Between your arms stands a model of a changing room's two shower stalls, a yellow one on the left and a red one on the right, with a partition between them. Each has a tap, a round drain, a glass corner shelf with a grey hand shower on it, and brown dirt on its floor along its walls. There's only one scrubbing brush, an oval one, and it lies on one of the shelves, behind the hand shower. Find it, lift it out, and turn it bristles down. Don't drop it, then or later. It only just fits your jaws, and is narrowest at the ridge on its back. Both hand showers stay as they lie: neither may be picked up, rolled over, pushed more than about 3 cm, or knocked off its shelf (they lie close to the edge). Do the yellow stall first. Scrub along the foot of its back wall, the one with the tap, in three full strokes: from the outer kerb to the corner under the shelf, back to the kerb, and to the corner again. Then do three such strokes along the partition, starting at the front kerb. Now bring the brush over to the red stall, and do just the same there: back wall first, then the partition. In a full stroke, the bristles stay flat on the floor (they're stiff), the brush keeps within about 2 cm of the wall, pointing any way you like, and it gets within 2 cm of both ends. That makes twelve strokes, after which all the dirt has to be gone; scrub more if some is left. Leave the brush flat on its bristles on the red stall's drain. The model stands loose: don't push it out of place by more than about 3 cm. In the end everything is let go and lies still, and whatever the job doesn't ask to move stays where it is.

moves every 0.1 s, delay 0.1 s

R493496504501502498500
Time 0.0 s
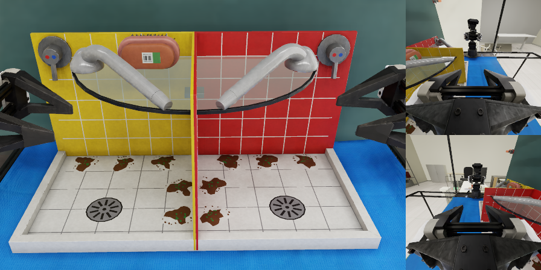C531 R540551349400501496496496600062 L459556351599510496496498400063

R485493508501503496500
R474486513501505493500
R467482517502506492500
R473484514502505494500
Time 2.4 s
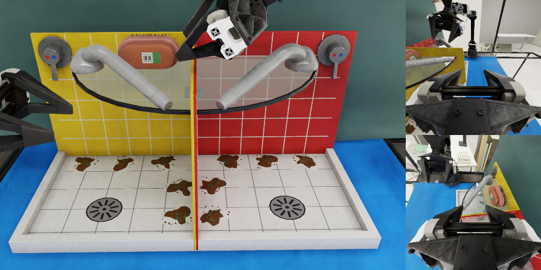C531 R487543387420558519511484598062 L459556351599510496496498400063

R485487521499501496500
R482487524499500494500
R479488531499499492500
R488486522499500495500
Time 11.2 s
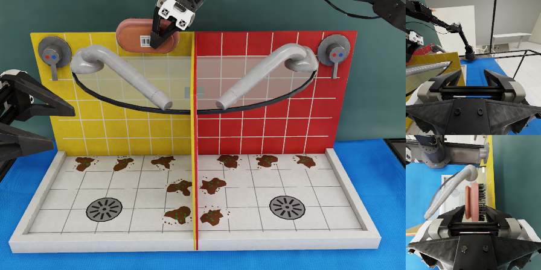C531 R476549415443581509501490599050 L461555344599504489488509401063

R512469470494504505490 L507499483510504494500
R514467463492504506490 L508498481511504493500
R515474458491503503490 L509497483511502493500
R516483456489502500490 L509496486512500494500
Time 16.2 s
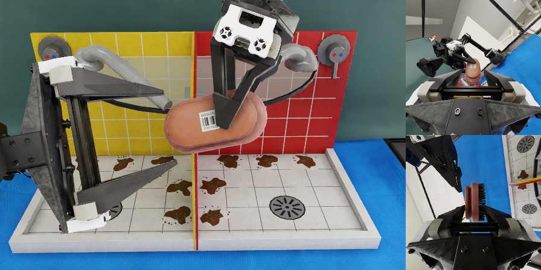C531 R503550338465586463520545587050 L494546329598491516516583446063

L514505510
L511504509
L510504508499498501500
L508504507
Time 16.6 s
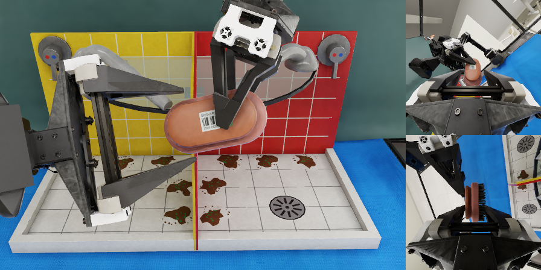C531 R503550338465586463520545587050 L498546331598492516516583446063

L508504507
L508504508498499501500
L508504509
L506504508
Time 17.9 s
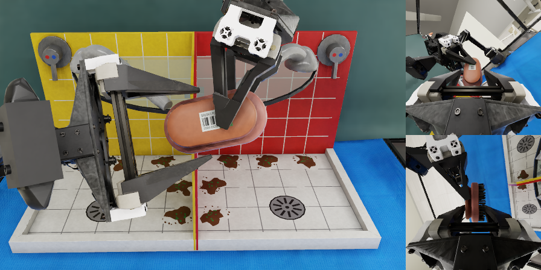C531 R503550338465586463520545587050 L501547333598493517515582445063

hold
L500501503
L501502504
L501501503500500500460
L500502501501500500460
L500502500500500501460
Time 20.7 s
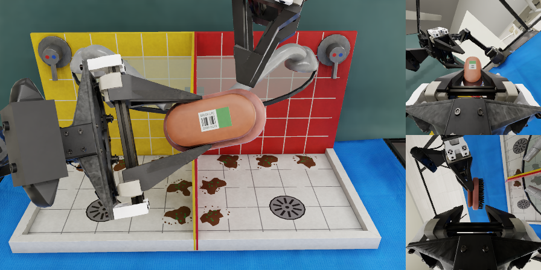C531 R508538342466586463519545588061 L501548335598493518516582444044

R498494506501503510500 L487519502492499503490
R494505504501504512500 L481525503488498504490
R493514502501503511500 L476528505486497503490
R494516501502503509500 L474529507486496503490
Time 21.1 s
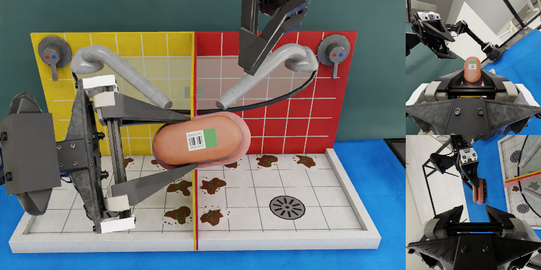C531 R507537343453581466516546587061 L496557336598501521513576436044

R495516499502502508500 L476527508488496503490
R496516498502502507500 L476527511488494503490
R496517499502502507500 L475527513488493503490
R496518500503502508500 L474529515487493503490
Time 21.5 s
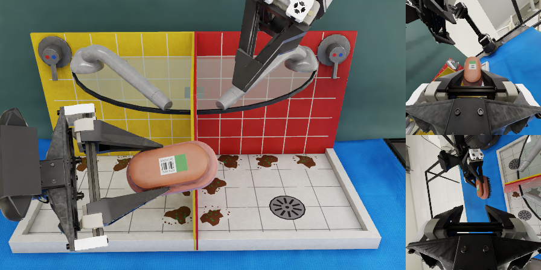C531 R506542342445577468513546588061 L487568340596508527515566426044

R497513501502501505500 L482518510491496502490
R496515500502501505500 L482518512492494502490
R495518501503502506500 L479520516491492502490
R493522500503502507500 L476524519489491502490
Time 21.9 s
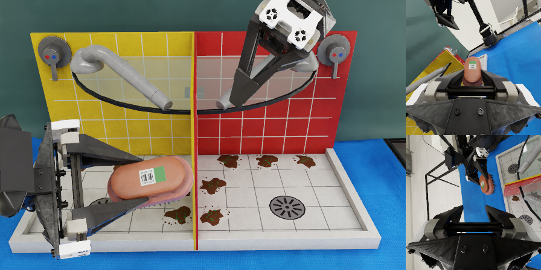C531 R505546342439574471511544589061 L480575345593515533519558420044

R492524500504502507500 L475524523489490501490
R492526500505502508500 L475523526489488501490
R492525501504502507500 L477519524491488500490
R492527501505502507500 L477518526491487500490
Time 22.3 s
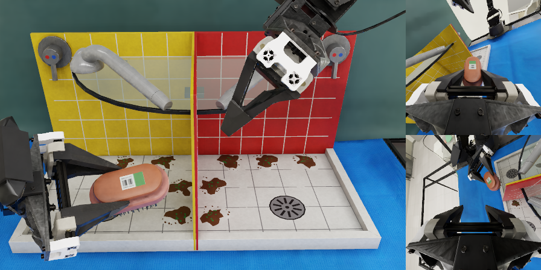C531 R503554341432569476509541591061 L472583354588521543529547417044

R492529502505503507500 L477518529491485499490
R494525501505502506500 L481515524493488500490
R494527501505501507500 L480515529493486499490
R494531503507502508500 L479515533492483498490
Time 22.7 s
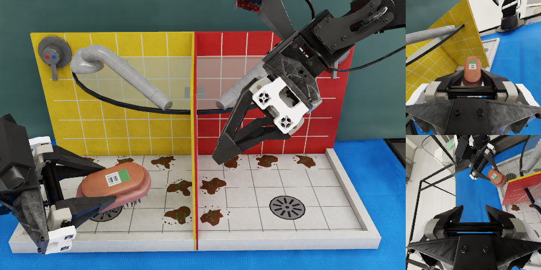C531 R501561341425564481507537593061 L466588362581525552542537417044

R495524502505502506500 L483512527495486499490
R496527501506501505500 L484511527495485499490
R496534502507501506500 L483512530494483498490
R498539502508502507500 L481512536493479497490
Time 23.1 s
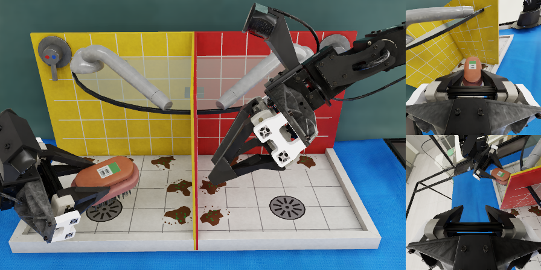C531 R500567342420558485506532595061 L461591369573527563556529422044

R500539502508502508500 L481511537494478496490
R502537501509501507500 L481510536494478495490
R504535501510501507500 L482509534494479495490
R506533501510500507500 L483509534494478494490
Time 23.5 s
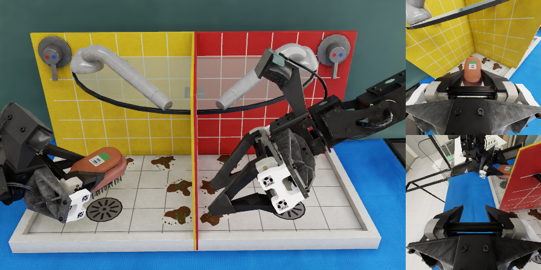C531 R500579342413549493504521598061 L454595383555530578577518439044

R508531501509500508500 L483509533495478493490
R511530502510500507500 L480511534496478493490
R512527501510500507500 L479512535497478493490
R512524500509499506500 L479515534498480494490
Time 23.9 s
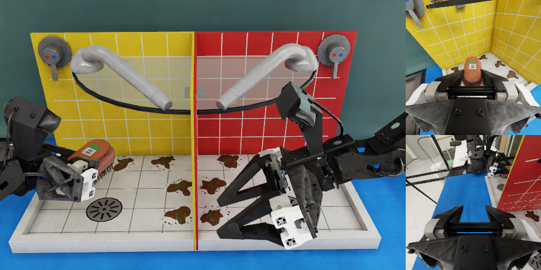C531 R504586342408540498502511599061 L447599395536531588591507460044

R511520500507499505500 L481515530498484495490
R510517500506499503500 L484514525499488497490
R508515500505499502500 L487512520499491498490
R507514499504499501500 L490511515499494499490
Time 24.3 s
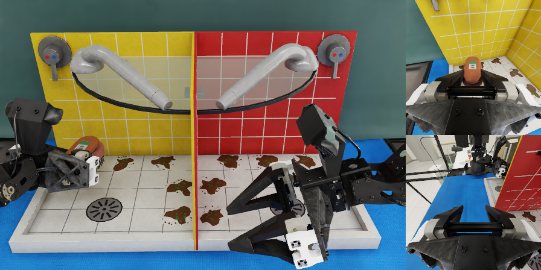C531 R506589342406534500501505600061 L441603404523532592597501476044

R506513500503499500500 L492511512499496499490
R506511500503499500500 L494510509
R506512500503499499500 L494509508
R505511500 L493508507
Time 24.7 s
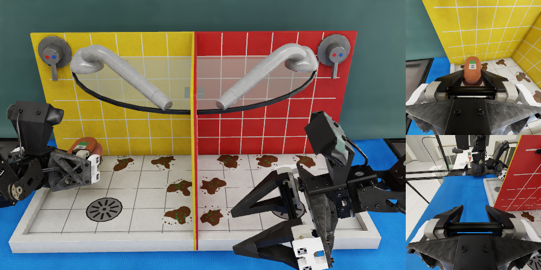C531 R508590342405532500501502600061 L440606407521532593598498479044

R505511499502499499500 L492508507499498502490
R505511500 L491509507499498502490
R504511500502499499500 L492508505
R504511500 L492506504
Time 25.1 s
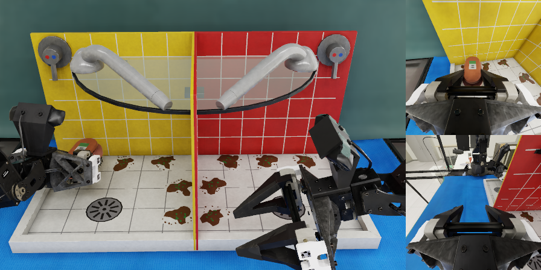C531 R509591341405531500500501600061 L439608409520532592598498480044

R503510500 L493504502
R502510499 L494504501
R502509499 L494503501
R503509499 L494503501
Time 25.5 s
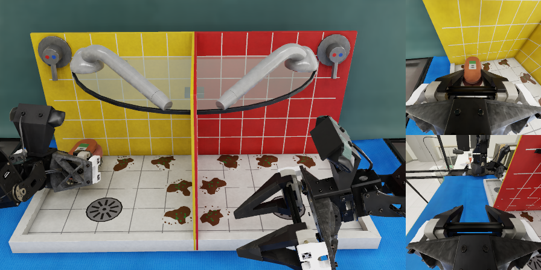C531 R509591341405531500500500600061 L439608409520532592598498480044

R502507500 L494503501
R501504500 L495502501
R501502501 L497501501
L498501500
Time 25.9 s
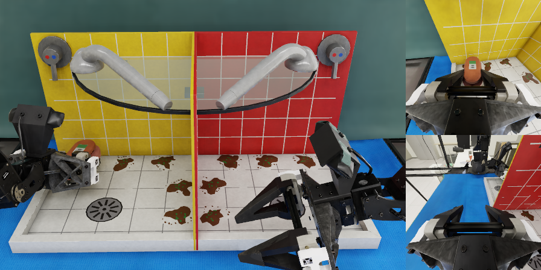C531 R509593341405532500500499600061 L438609409519533592598499480044

hold
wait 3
L490506505500499500490
L482511510
L483512511
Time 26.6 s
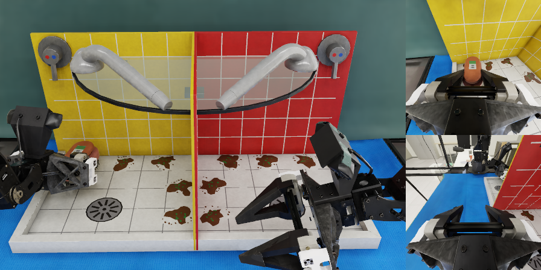C531 R509593341405532500499499600061 L435611411519533592598498481044

L491510507
L503505503501502501490
L509502501500503501490
L518501501499506500490
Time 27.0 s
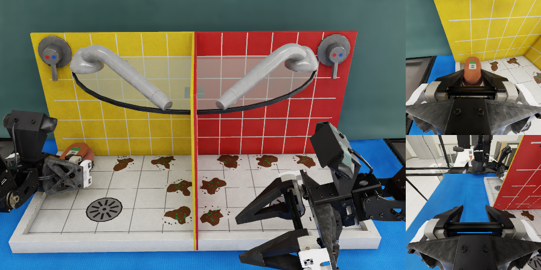C531 R509593341405532500499499600061 L433613413519532593598500480044

L528500501499509500490
L534500500499511499490
L537500500499511499490
L537500500499512500490
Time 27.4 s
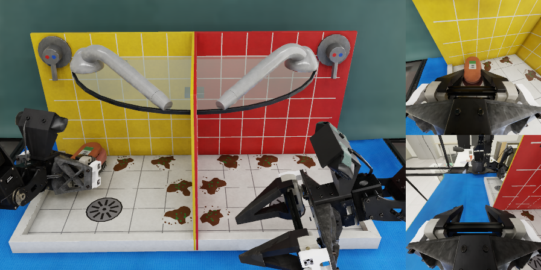C531 R509593341405532500499499600061 L442613413529533590595499470044

L537499501500511500490
L536499501500511500490
L537499500500512500490
L537499501500512500490
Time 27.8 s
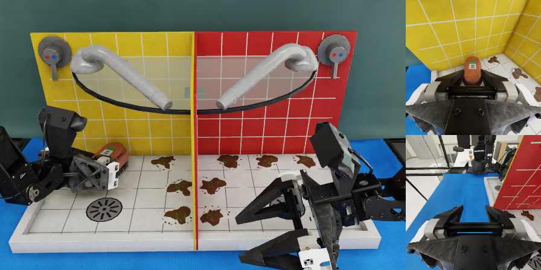C531 R509593341405532500499499600061 L453613413540533585591500458044

L538498502500511500490
L538498502500511500490
L538498501500511499490
L538497502500512499490
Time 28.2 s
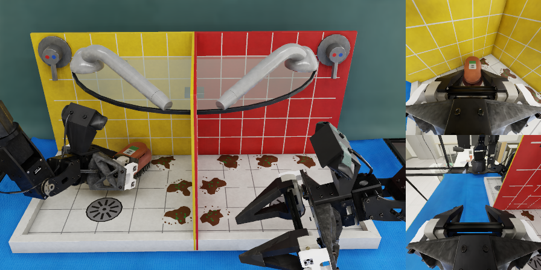C531 R509593341405532500499499600061 L465613414550533580585500447044

L539497502500512500490
L540497502500511500490
L539497502501511499490
L533497502501510499490
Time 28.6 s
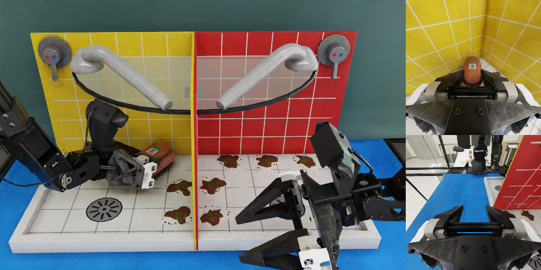C531 R509593341405532500499499600061 L476613414560534572577500436044

L527498502501508499490
L510500502500502499490
L496501502500497499490
L479501500500492500490
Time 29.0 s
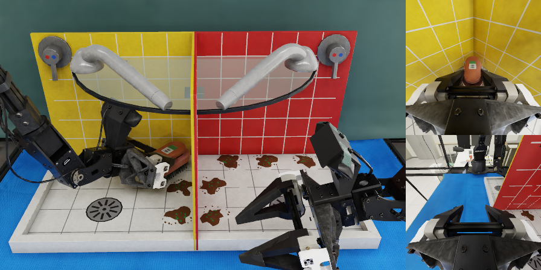C531 R509593341405532500499499600061 L481613415564532570574500433044

L467501498500489500490
L459502496499487500490
L457502495499487500490
L456502495499486500490
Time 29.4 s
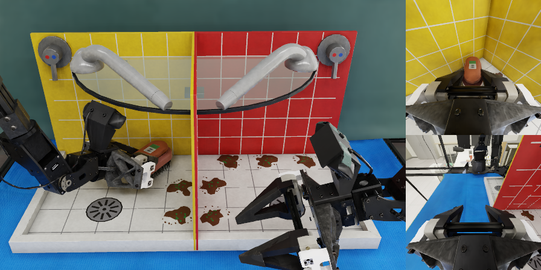C531 R509593341405532500499499600061 L469613415553531579583500444044

L455502496499486500490
L455502496499486501490
L455502497498486501490
L455503497498486501490
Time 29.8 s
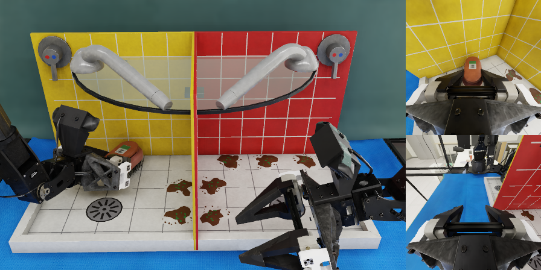C531 R509593341405532500499499600061 L454613414540531586591500458045

L455503497499486500490
L454503497499486500490
L454503496499486501490
L461503497499488501490
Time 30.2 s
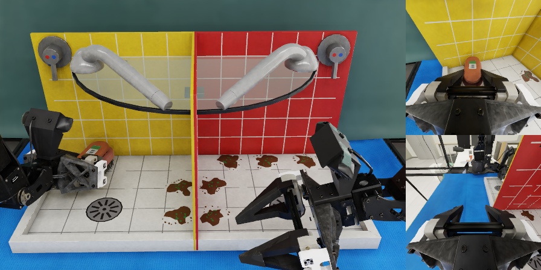C531 R509593341405532500499499600061 L439613414526531592596499473045

L469503497498490501490
L487502497498496501490
L501501496498501501490
L516500497499506501490
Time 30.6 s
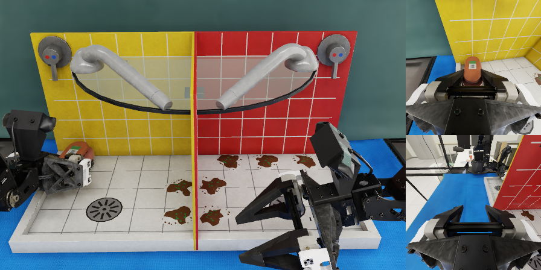C531 R509593341405532500499499600061 L433613414519532593598499480044

L527500497499509501490
L535500498499511500490
L539499499499512499490
L540499499499512499490
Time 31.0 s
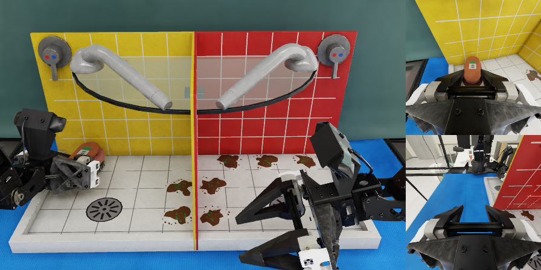C531 R509593341405532500499499600061 L441613413529533590595500470044

L538499501500512500490
L538499501500512500490
L538499502500511500490
L538499502500511500490
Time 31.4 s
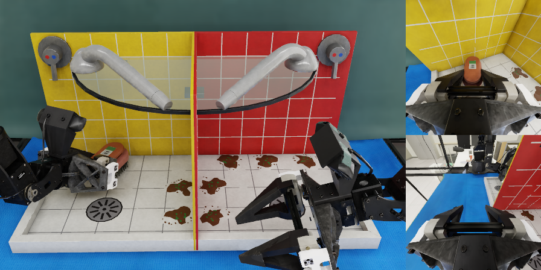C531 R509593341405532500499499600061 L453613413540533585590500457044

L538498502500511499490
L538498501500511499490
L538498502500511500490
L539497502500512500490
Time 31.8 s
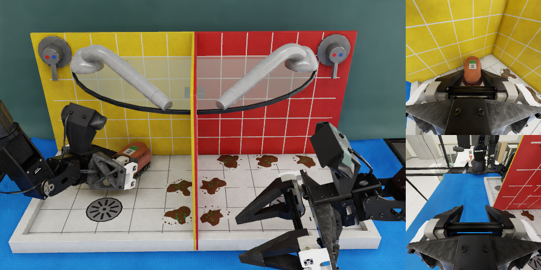C531 R509593341405532500499499600061 L465613414551533580585499447044

L539497502501512500490
L539497502501511499490
L539497502501511499490
L533498502500509499490
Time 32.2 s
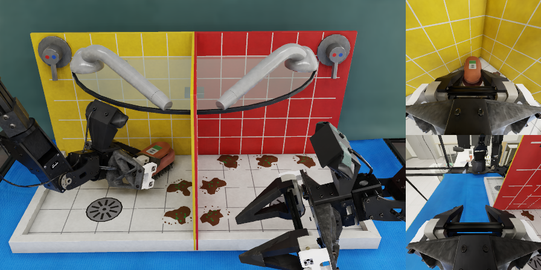C531 R509593341405532500499499600061 L476613414560533573577500436044

L527498501500508500490
L515494498500505500490
L505489494
L494488489500504499490
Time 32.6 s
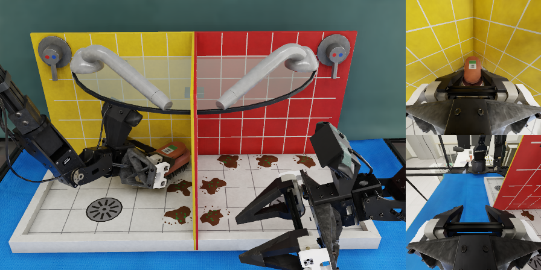C531 R509593341405532500499499600061 L481613414564534569573500432044

L485488485501506499490
L483487476501509498490
L482488469501511497490
L486488471501510497490
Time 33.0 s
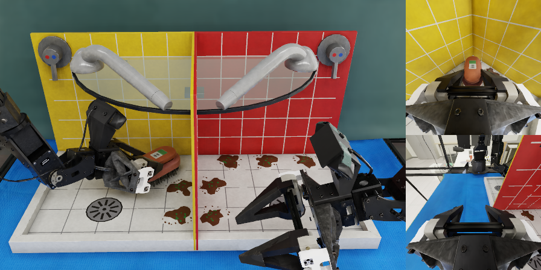C531 R509593341405532500499499600061 L474612407569535563568500426044

L494489465502512497490
L500491459501513498490
L503491462501512497490
L507493464501511498490
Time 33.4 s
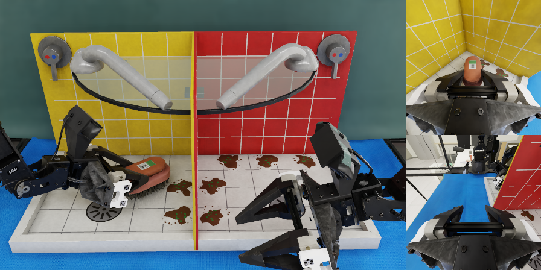C531 R509593341405532500499499600061 L471611395577535554557500418044

L509494469501510498490
L510495472501509498490
L510494476501508497490
L508494482500506498490
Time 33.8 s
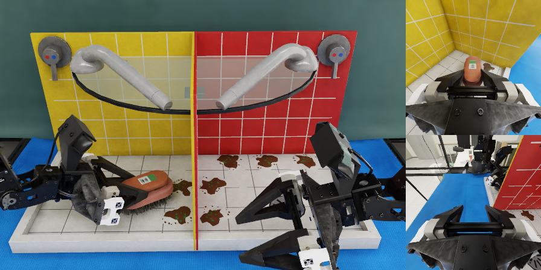C531 R509593341405532500499499600061 L473611386582534546549500413044

L508496484500505498490
L508497487500504498490
L508496488500504498490
L508497489500503499490
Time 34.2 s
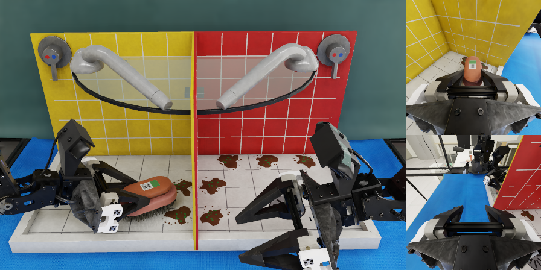C531 R509593341405532500499499600061 L475611382584534542545500411044

L509497489500503499490
L509497488500504499490
L509496491500503498490
L509496494
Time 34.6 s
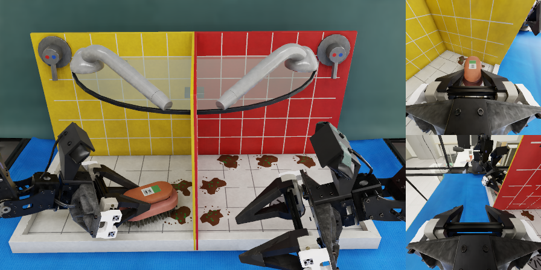C531 R509593341405532500499499600061 L475611380585535540543500410044

L508495495
L508495496
L508495496
L507494497
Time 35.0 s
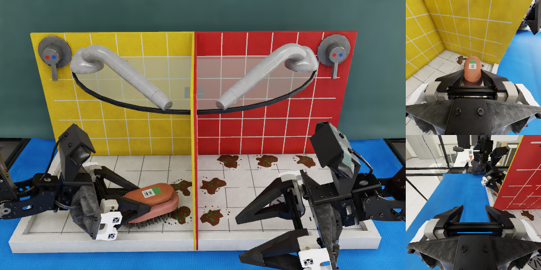C531 R509593341405532500499499600061 L476611379585534540542500409044

L505496497
L504496499
L502497500
L501498500
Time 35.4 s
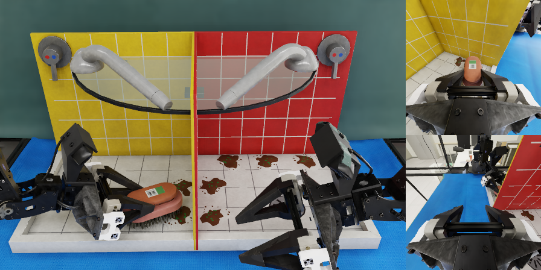C531 R509593341405532500499499600061 L477611379586533539542499409044

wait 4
L503502497500500501490
L507505494500500502490
L507509494
L504512496
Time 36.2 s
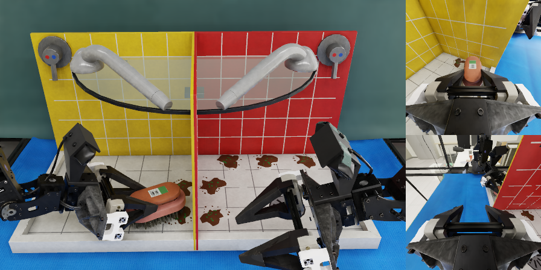C531 R509593341405532500499499600061 L479611377586533539542499409044

L501510506500498502490
L500506512500496502490
L500504523500493501490
L499504535500490502490
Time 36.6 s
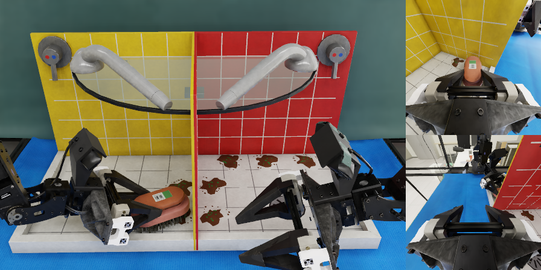C531 R509593341405532500499499600061 L480612379585534541544499410044

L498505541501489502490
L498505542500488502490
L498505541500489502490
L499504541500489502490
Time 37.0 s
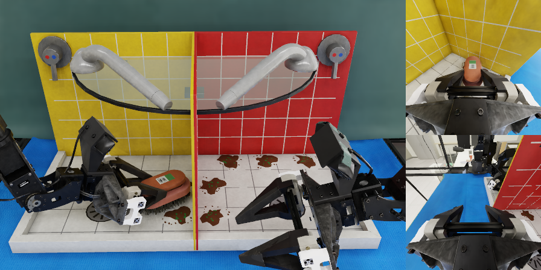C531 R509593341405532500499499600061 L481612392579534552555499417044

L499504542500489502490
L499504543500488502490
L498505543500488502490
L498504544500489501490
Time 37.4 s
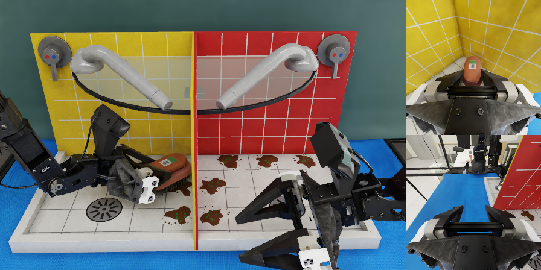C531 R509593341405532500499499600061 L481612406571534561565500424044

L498504537500491501490
L498504531500492501490
L499504510499497502490
L499505493499502502490
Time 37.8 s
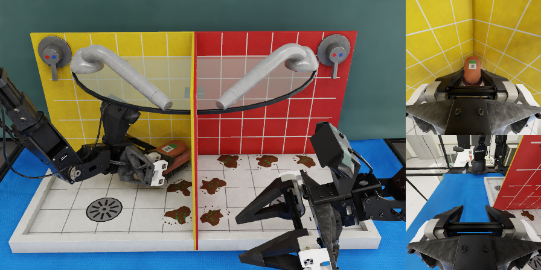C531 R509593341405532500499499600061 L481612415566534567571499430044

L499505474500507502490
L497504462500511501490
L497503466500509501490
L496503466500509501490
